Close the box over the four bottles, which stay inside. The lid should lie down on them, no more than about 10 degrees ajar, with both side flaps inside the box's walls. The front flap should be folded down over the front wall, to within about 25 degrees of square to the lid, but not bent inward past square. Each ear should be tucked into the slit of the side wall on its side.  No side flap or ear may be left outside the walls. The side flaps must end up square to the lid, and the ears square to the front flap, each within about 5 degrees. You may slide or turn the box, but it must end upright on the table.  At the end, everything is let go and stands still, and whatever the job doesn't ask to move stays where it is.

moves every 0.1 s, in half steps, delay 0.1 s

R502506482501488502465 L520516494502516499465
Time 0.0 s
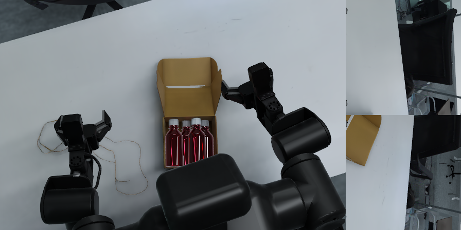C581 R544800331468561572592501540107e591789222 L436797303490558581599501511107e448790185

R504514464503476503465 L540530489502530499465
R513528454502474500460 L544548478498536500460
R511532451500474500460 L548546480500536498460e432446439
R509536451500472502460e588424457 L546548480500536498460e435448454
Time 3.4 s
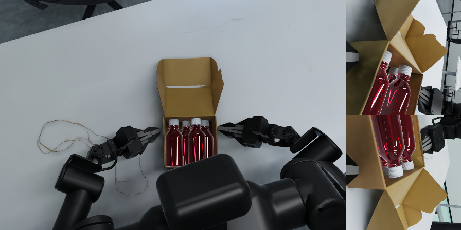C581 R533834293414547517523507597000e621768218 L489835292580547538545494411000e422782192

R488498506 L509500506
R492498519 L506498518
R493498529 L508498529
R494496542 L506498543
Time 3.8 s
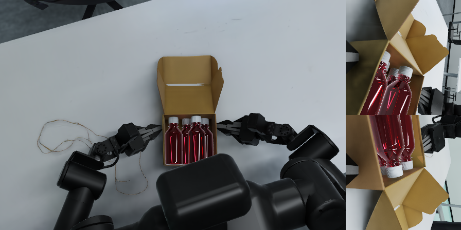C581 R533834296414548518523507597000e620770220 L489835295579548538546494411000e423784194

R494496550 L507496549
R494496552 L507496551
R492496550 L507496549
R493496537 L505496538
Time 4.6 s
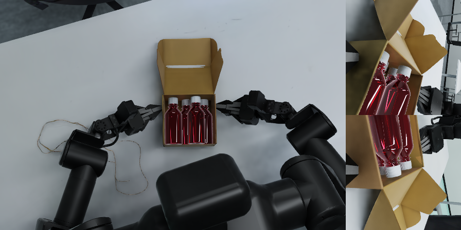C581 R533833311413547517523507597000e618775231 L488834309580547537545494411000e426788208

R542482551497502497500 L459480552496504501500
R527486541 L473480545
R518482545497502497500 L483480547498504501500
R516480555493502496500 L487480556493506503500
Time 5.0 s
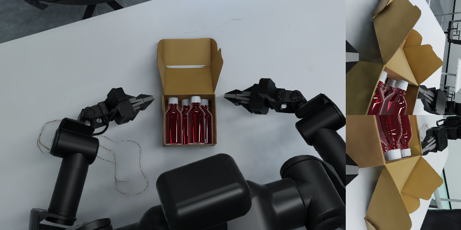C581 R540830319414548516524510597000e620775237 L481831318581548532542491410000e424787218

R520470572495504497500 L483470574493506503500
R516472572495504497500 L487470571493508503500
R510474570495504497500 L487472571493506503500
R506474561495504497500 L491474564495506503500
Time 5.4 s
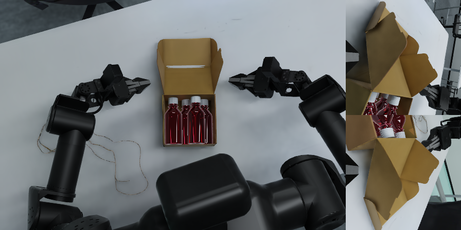C581 R543826331415551516526513596000e621775244 L479826330582551526538487408000e424785230

R503482538 L493484539
R501486531 L497486532498502501500
R501490529496502499500 L497490530496502501500
R501488531 L499486533498502501500
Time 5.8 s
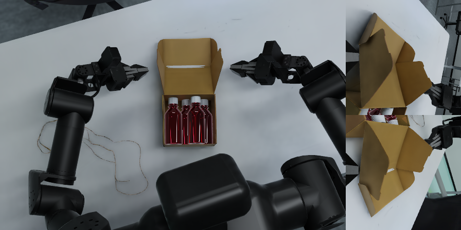C581 R544822340417553516528516595000e620775252 L478823339582552522535485408000e426782241

R500490525499502498500 L496490524498502501500
R500494518 L498492518
R500494516 L498494516498502501500
R501496513496500499500 L499496514
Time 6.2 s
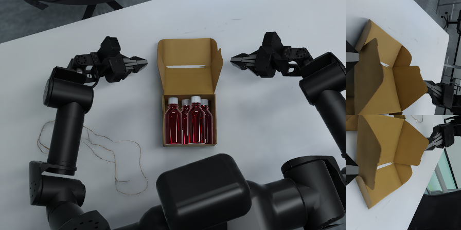C581 R544820344417553517529516594000e619775256 L478821343582553521534484407000e427780246

R501496513 L499496514
R501496513 L499496512498502501500
R501496513 L499494512
R501498506 L500494510
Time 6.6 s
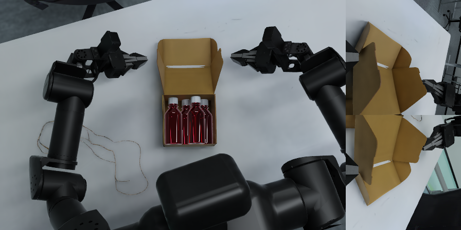C581 R544819347417554516529517594000e618775258 L477820345582554519533483407000e427779250

hold
hold
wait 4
R471508493500502500500 L524508493
R444516487 L550516489
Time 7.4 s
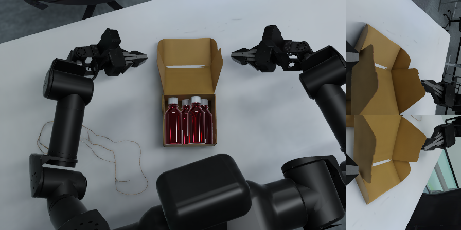C581 R543820347418555517531517594000e617776259 L478820346581555519533483407000e428779251

R437514481 L555516486498504500500
R452506487500500500500 L544510488
R460502488 L535504490
R472494489 L526498487
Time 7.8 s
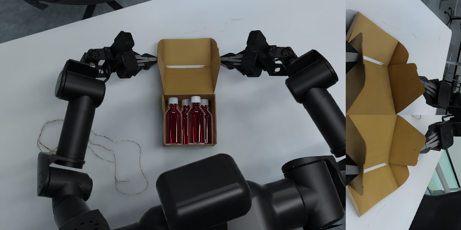C581 R533822344418555517531518593000e614779259 L488822344582555518532483407000e431780250

R484490490 L515494489
R494488490 L505490489
R497488485 L499490485
R515506479497504505500 L482506479499496494500e477502476
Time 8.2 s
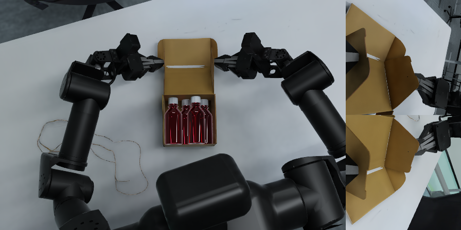C581 R530821342418554517531518594000e614779257 L490821342582555517531482407000e431781248

R532522477495506511500 L467522476496494489500e476504470
R526548467491506512500 L471550466492494490500
R511562462491506512500 L488562462491494488500
R503562462491506512500 L495564462491494488500
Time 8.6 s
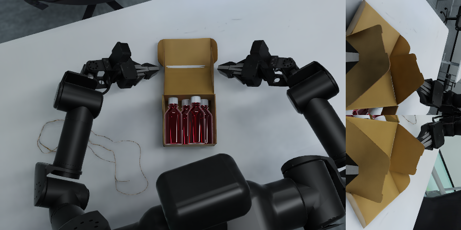C581 R534826337414549518532523592000e614780251 L486826337585549518533478408000e429783243

R503566462491506512500 L496564464491494488500
R500568463491506512500 L500562465493494486500
R500546473492504506500 L499540477496496491500
R472520489 L529518490
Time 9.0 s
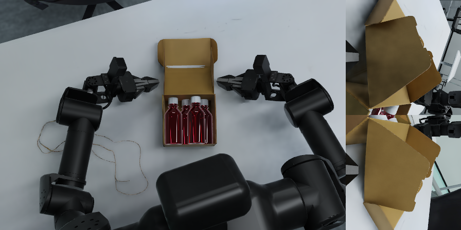C581 R534838331411542518533531589000e610783245 L486838330588543519534470411000e432786239

R441504498 L559502502
R443498499 L556500499
R466490506508494502500 L533496501502502499500
R480488514515492499500 L518490510506504499500
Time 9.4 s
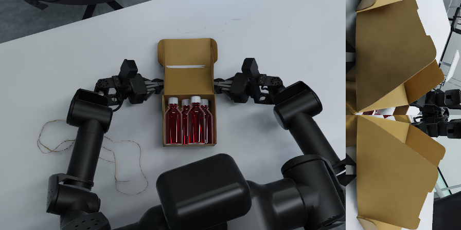C581 R526839330411542518533531589000e606785246 L495839330589542519534470411000e435788239

R489480520522486501500 L511480521513508499500
R498472526531482501500 L504472528517510498500
R502462533533482501500 L497462532523512497500
R501452531532480503500 L497454532528512496500e490480535
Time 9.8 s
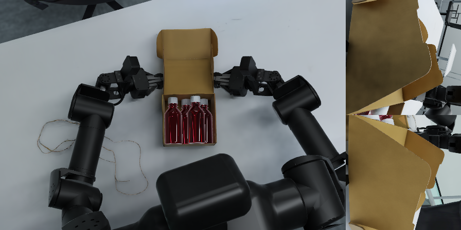C581 R524834334409539515523515596000e606785250 L496835334590539518527478406000e436787243

R504446528533480500500 L496446528529514501500e483478529
R505444524531480497500 L492446519528516504500
R503442513530478495500 L491440510528516504500
R502440509530478493500 L490438506526518504500
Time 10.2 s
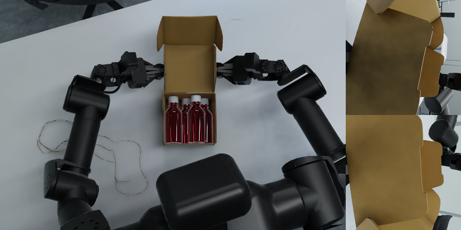C581 R525824338407537510508493599000e608783256 L496824338592536515517498401000e434783248

R500440502532476495500 L491438496521516505500
R500442500532476495500 L490438489519514507500
R499444496530476495500 L490442479511508505500
R497442493530476495500 L492446473
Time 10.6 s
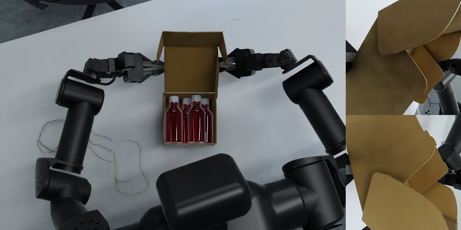C581 R526811338408540501488469594000e612779261 L495811336592538510505512401000e428781246

R498444489530478493500 L471460475495492495500
R499444485529476492500 L451474480488486489500
R501444480529476492500 L445484479482482488500
R500446475530476493500 L451486474478480487500
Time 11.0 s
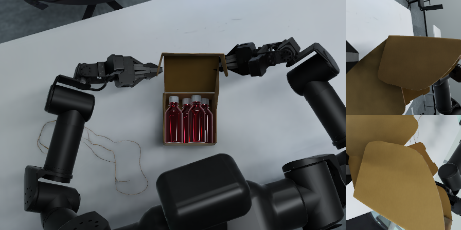C581 R525802335411544495473454585000e615776264 L489804332593533514512506401000e422781240

R499454471529476492500 L460488462478480487500
R498464475525480491500 L467492455482484490500
R498474481518486494500 L478496462485490492500
R498482483514488495500 L487496468489492493500
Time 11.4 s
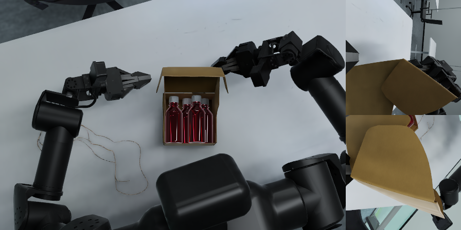C581 R525793330415551490457442569000e619772266 L481802324594527521525489404000e417781228

R499488485512490494500 L492496471491492494500
R499490487509492496500 L492500473493494496500
R498492489507494497500 L493500478495496497500
R498492491507494497500 L496498483495496497500
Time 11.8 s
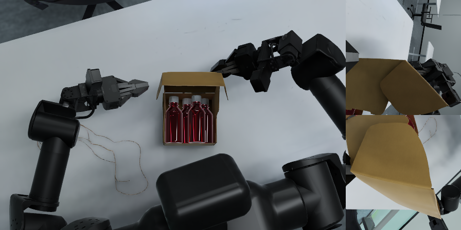C581 R525792328417555489452440563000e620771267 L480801320594525523528484405000e415781222

R498492491507494497500 L495500485494496499500
R500494492507496497500 L495498486496496499500
R500494492504496499500 L495498486497496497500
R500496492504496499500 L495500485
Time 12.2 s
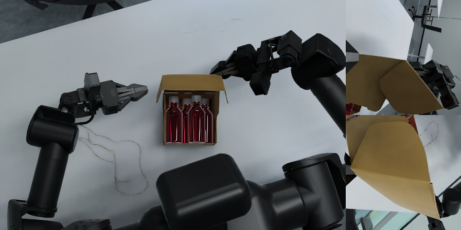C581 R525791326418557488449438559000e620770267 L480801317594524525530480407000e414781219

R499498494 L496502489
R499498496 L497500495
hold
hold
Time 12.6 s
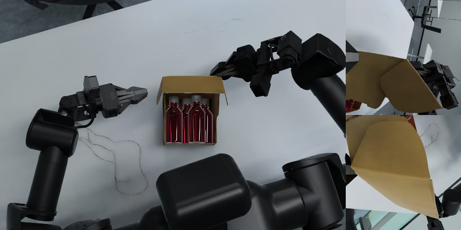C581 R525790325419557488448437558000e621769267 L479801315594524525530479407000e414780216

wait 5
R501498494503498495500 L501500471491494494514
R503498486506498491500 L500500440484488490512
R504498484506498491500 L499506432482490490510
R502500482505498489500 L502506431482490490514
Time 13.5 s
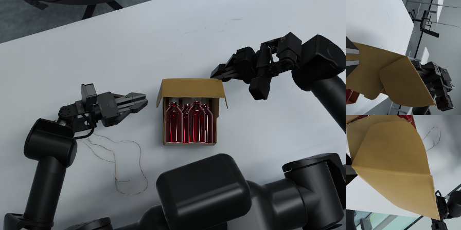C581 R526790323422561489444438555000e622768267 L479801307593520529534470411011e412779207

R499502477505496489500 L502506429482488488512
R499500477504496491500 L501506433484490488508
R499504477502498490500 L503506433484490488513
R498504473503498488500 L504504429483488486511
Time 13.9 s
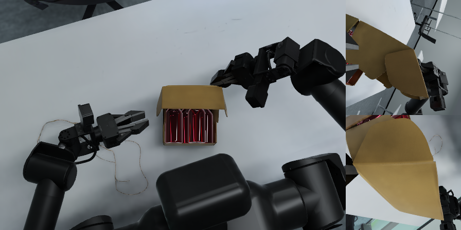C581 R526790319426567490439440552000e624766266 L479801295593516534538458417024e411775194

R498504473503498488500 L505506433484488488508
R500504475502498492500 L511512435486490489513
R500508475500500492500 L520514431487490487512e531482427
R500510475500500492500 L525518428485488486508e540480425
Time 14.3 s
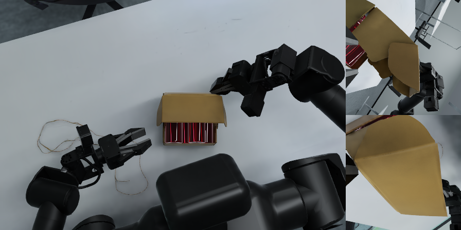C581 R525791314432573490434444550000e626765265 L482803280591511541540446426042e414769179

R498504483 L517510453490490489500
R498508481497502493500 L524510458490492489507
R500514475496506491500 L537512455489488485507
R497514469498504491500 L545514449485488484505
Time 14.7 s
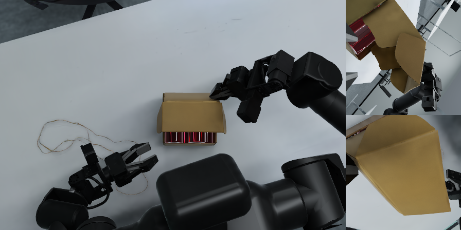C581 R525793310435576491432448552000e627764263 L487805271588507547541437434049e421767169

R498514473497506493500 L556510462487490485500
R498514475495506495500 L567504477491492488500
R499514477493506496500 L576502481489490485500
R499510485497504497500 L550498487494494490500
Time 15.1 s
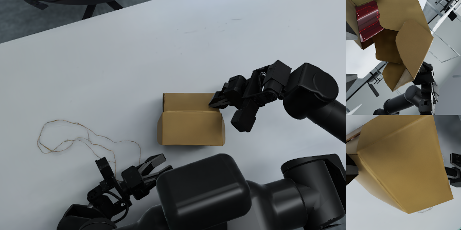C581 R525795306438578492432452555000e628764260 L497806266585504553539429441050e428767163

R498516481494508499500 L550498489494496490500
R498522475492512500500 L561500492494494490500
R498520475492510500500 L562500490494494490500
R498524473488516499500 L532496495497498495500
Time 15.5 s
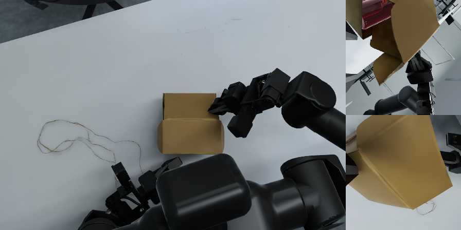C581 R525799302439579492435455561000e629764256 L508806264583501556537425446050e435768160

R499532469484524500500 L508490502
R498536465479526501500 L500498498
R500536467477526503500 L500510492
R498532473481524504500 L500530482
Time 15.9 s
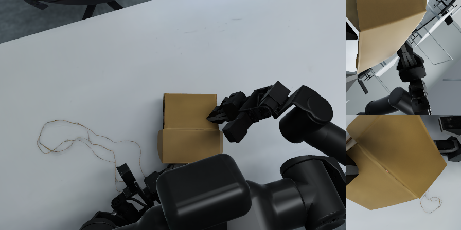C581 R524805297437577494446462575000e628766249 L510806263583500556537424446050e438769159

R499532477481522504500 L502544476
R498530481483520504500 L503548480e526506496
R499528485485518503500 L503542488e525510500
R501524488487514501500 L501534494
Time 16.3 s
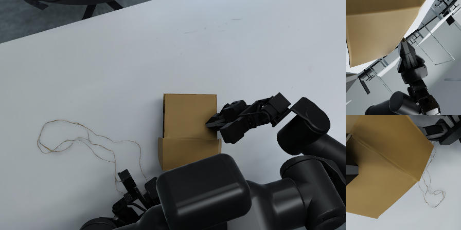C581 R524810293434575495460470586000e627768241 L510814259583500556536424446050e440769159

R502520492489512502500 L500526498
R501516494491508502500 L502522499
R501514496493506503500 L502518500
R502512499496506501500 L502514500
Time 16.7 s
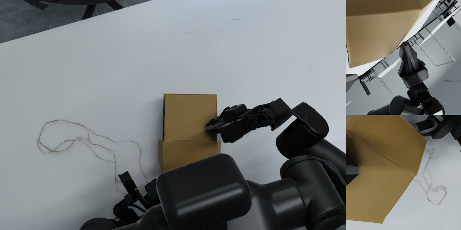C581 R524813292432573496466474591000e626769237 L510819258583500556537424447050e442771159

R503510497496506501500 L502512500
R503510497494506501500 L504512501
R502512499494506501500 L504514501
R500510500496506501500 L502512500
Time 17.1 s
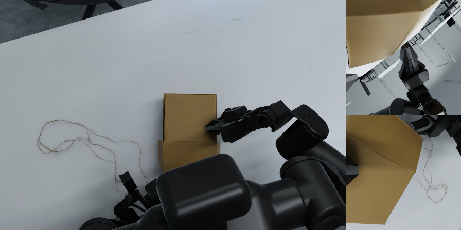C581 R524814291431573496469476592000e625769236 L510822258583500556537424447050e443772160

R500506500 L502506500
R502504499
R502504499
hold
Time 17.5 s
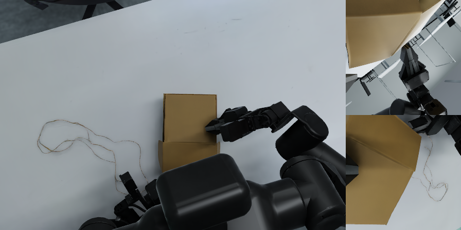C581 R524815291431572496471477593000e625770234 L510823258583500556537424447050e443772160

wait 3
R508490494495512503500 L480500479497502503500
R518478486490522508500 L459500457495506505500
R516476485492520508500 L457500457494506507500
R528490478492514508500 L448500477489506512500
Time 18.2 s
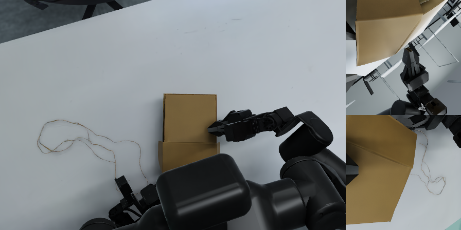C581 R527812289428569501483481597000e625767226 L505823253584504554537423447050e438768159

R538496468491512512500 L434498491484510515500
R541502473493510511500 L439496496487510513500
R543516467494508509500 L448494510484510517500
R547524458495506511500 L448494521476512523500
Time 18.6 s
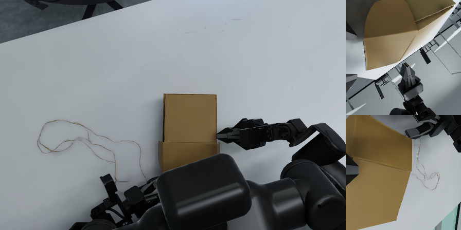C581 R532812284423563502490484598000e625761215 L495822252586516548541421454050e428762159

R534522469494504507500 L462492520486510517500
R515536473495504505500 L486496532491508514500
R500548467498502510500 L500504545486506515500
R500558457495502511500 L501498558490508516500e488546553
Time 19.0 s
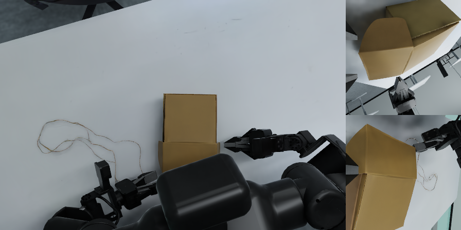C581 R537819277418557503494486599000e624756208 L489823258585534540549421463050e419764167

R498562463496502509500 L504504561487510520500
R495566468496502507500 L505506567484508523500
R494542482 L503500550490506516500
R480520497 L518500529492506515500
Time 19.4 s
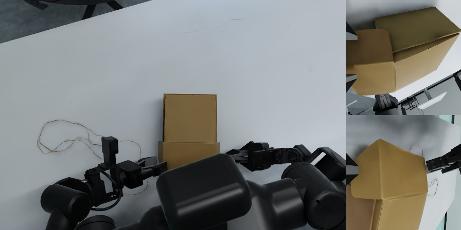C581 R537830271416554503496489599000e622758207 L490824268582549531557424468050e418773178

R463508508 L532510512486506517500
R463504508 L535502508492504508500
R471498508 L527500506
R484496507 L513502499
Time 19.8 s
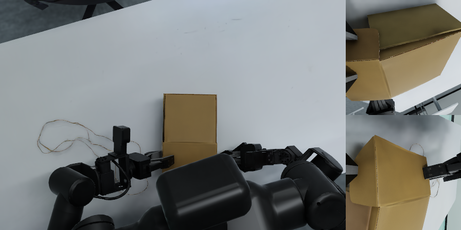C581 R532833271416554502496489599000e620762208 L495826271578557526563428471050e422780186

R491494504 L507500497
R495494505 L503502497500502500500
R501494506 L499504498502504500500
R500500516 L500512502508508502500
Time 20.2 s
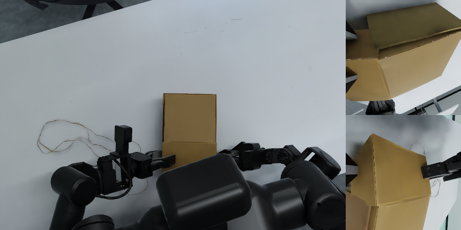C581 R531833271416554503496489599000e620763208 L495826271577558526563428470051e422781187

R502504527 L500520508514510503500
R510476527503498497500 L498518510513512505500
R518444519502500492500 L496514507513512505500
R520432513502500492500 L494510507513510505500
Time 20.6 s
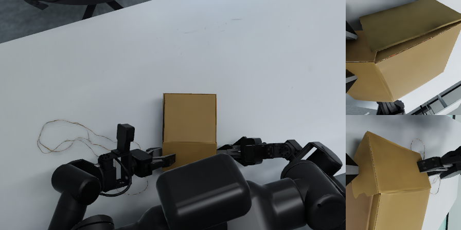C581 R534829276417556503496489599000e621762210 L495829274578557526562434458051e419779189

R507434512500498492500 L495510505511510507500
R497432520500498490500 L494510507513510507500
R490424524503498488500 L494508509513510505500
R492450515504498493500 L497506503507506504500
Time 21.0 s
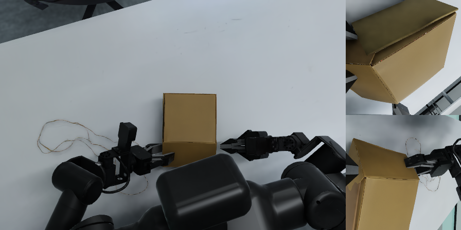C581 R535818279421561502495491599000e624759210 L494830275578557526561440449051e416778191

R472470524504498493500 L495508505509508504500
R454482537499500485500 L494510509513510505500
R444470538503498488500 L494510509511510505500
R448490529506496493500 L495514513513510505500
